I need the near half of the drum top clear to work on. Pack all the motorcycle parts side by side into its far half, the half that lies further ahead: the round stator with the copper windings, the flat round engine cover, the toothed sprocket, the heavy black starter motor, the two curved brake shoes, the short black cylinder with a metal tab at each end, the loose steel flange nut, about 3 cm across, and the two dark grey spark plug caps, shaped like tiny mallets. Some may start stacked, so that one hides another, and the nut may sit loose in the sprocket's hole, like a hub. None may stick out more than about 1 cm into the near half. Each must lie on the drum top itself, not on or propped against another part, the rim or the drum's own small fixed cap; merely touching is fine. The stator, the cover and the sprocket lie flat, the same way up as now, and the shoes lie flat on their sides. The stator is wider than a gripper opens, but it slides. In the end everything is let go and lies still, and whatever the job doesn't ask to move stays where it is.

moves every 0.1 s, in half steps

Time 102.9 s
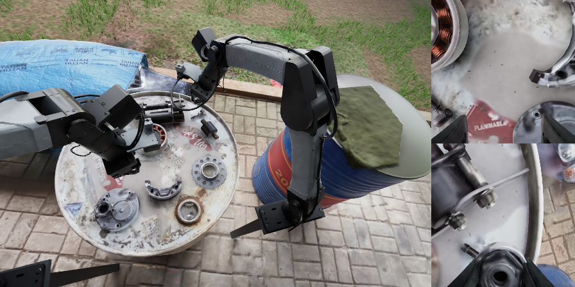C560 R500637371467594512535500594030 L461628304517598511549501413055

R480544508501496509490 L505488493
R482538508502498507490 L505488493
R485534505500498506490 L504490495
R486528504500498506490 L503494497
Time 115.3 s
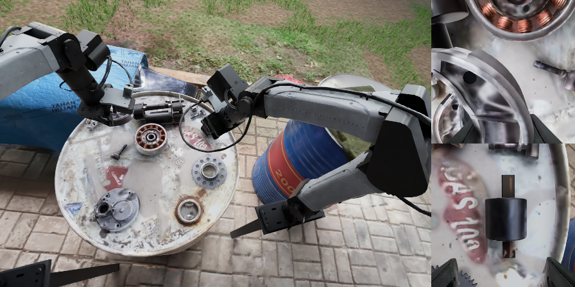C560 R517632340477593530580501560063 L438632339517599498500498400036

R481544529504518501500 L499566504
R485546535506514502500 L504556508506502496490
R489544536506510502500 L506542513508500496490
R492544535506508502500 L505534510506500496490
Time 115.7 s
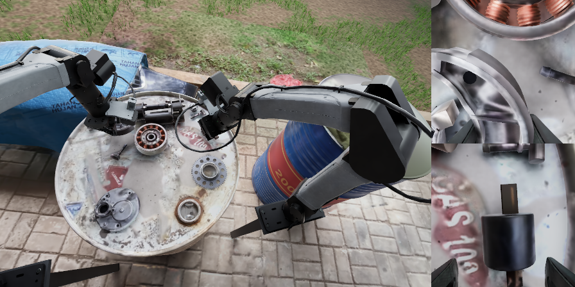C560 R514640343478593530583501556063 L438643338517599497499497400036

R497538533506506502500 L504522512506500496490
R499530532506506502500 L504520508
R501520528506506502500 L502514501
R502518524504506499500 L501512496
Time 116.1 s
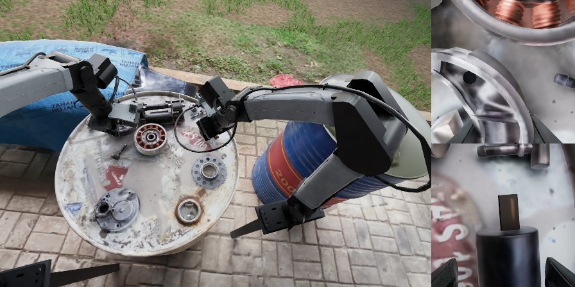C560 R513644345477592532583501556063 L438646340517599499499499400036

R502520518 L500510494
R503524516 L500510494
R503526516 L501508492
R504526514 L503504492
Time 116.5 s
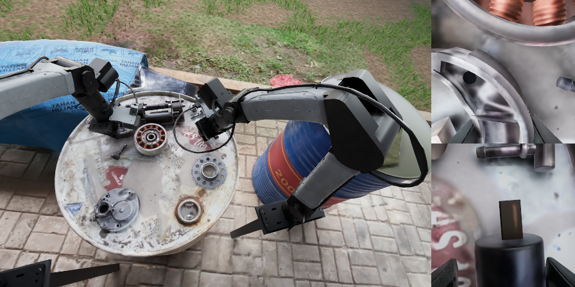C560 R512646346477592532583501556063 L438649339517599498499499400036

R504522514 L503502492
R506516513 L502496494
R506510513 L501496496
R509508512 L501496496
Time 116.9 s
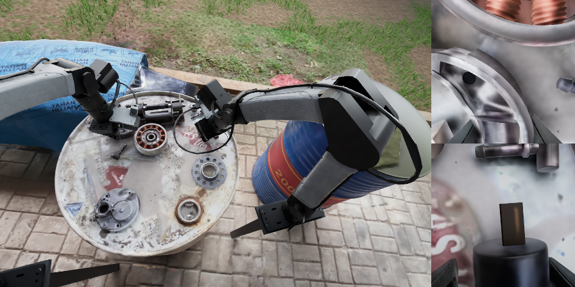C560 R512647346477592532583501556063 L438650339517599498499499400036

R509508512 L501496496
R509508512 L501496496
R507508509 L501496496
R508506507 L501496496
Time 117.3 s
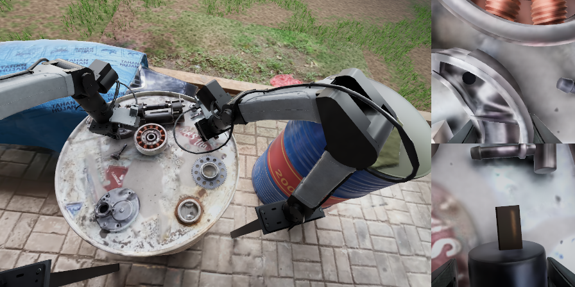C560 R512648347478592533584500555063 L438650339517598499499500400035

R507502505 L501496496
R503500503 L501496496
L501496496
L501496496
L501496496
L501496496
L501496496
L501496496
L501496496
L501496496
L501496496
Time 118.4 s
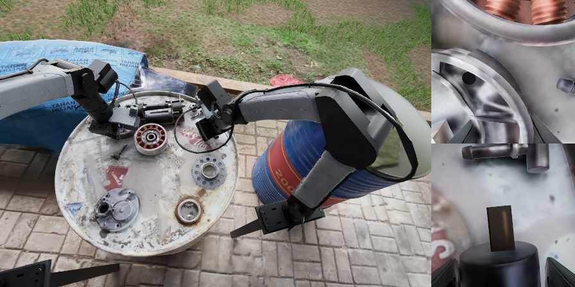C560 R513649348479592533584500554063 L438650339518598500499500400035

L501496496
L499496496
L499498497
hold
